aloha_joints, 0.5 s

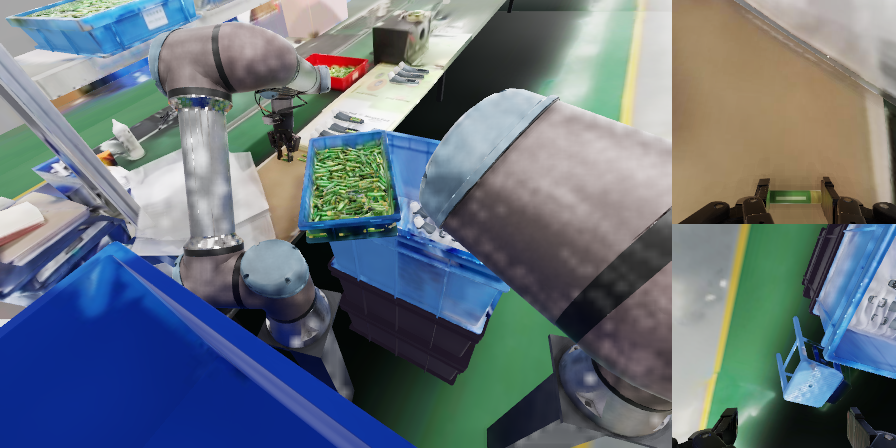R joints 46 -126 111 -94 -71 -41, 373 -361 405, 45 2 -89, -1 100 2, 87. L joints 101 -49 78 -101 -82 24, 589 594 12, -32 8 -94, 23 97 0, 44. Camera -269 31 670, 62 30 -73, 29 -95 -14
[1.760, -0.859, 1.369, -1.764, -1.425, 0.418, 0.50, 0.800, -2.193, 1.931, -1.634, -1.240, -0.715, 1.00]

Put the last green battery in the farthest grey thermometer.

[1.691, -1.018, 1.371, -1.599, -1.447, 0.351, 0.05, 0.800, -2.193, 1.931, -1.634, -1.240, -0.715, 1.00]
